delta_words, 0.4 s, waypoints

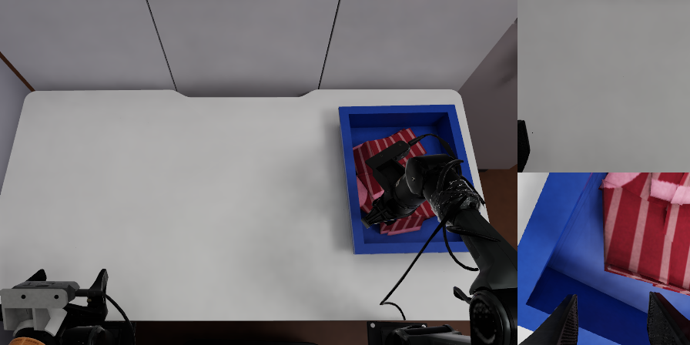R 269 817 247, -1 100 2, 85 -1 52, 36. L -316 702 94, 2 60 80, 100 -2 -1, 100. Camera 951, 0 93 38, 100 0 0

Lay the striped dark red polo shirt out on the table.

R left 3 down 14 away 7 tipnear 2 ccw 3 tipright 1 close 1
